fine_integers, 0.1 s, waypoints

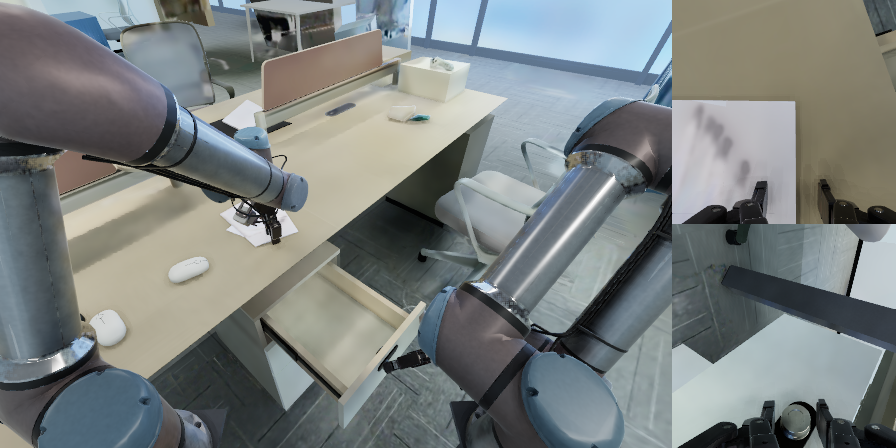R 215 -132 122, -4 89 -45, -42 39 82, 37. L 538 177 271, 0 0 -100, -89 -45 0, 44. Camera -145 -2 912, 75 -1 -66, -3 -100 -2
21454,-13178,12193,-5750,24585,15328,3651,53768,17714,27133,26778,-16412,82,4368

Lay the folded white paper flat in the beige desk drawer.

21478,-13203,12179,-5635,24611,15354,3702,53768,17714,26933,26873,-16235,34,4361
